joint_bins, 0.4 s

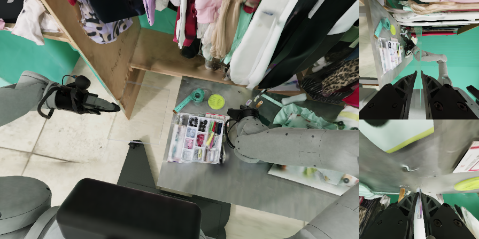R joints -172 49 119 -110 -58 31 43, 472 -223 15, 74 -6 -67, 8 100 0, 9. L joints 63 -6 -27 -94 -103 53 -68, 291 194 201, 3 -100 -7, 0 -7 100, 14. Camera 105 -40 767, 32 7 -94, 23 -97 0

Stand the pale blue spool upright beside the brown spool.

133 142 115 130 143 140 119 17 128 128 128 128 128 128 128 0
